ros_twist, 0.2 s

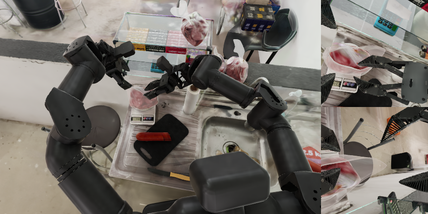R 587 142 188, 15 77 -62, 94 -30 -14, 34. L 627 205 257, 15 -41 -90, -99 -6 -14, 82. Camera 36 147 977, 50 -7 -86, -15 -99 0

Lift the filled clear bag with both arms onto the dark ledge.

right_twist: {linear: {x: 0.018, y: 0.065, z: -0.049}, angular: {x: 0.00, y: 0.00, z: 0.00}}
right_gripper: {position: 0.033}
left_twist: {linear: {x: 0.010, y: -0.031, z: -0.071}, angular: {x: 0.00, y: 0.00, z: 0.00}}
left_gripper: {position: 0.081}
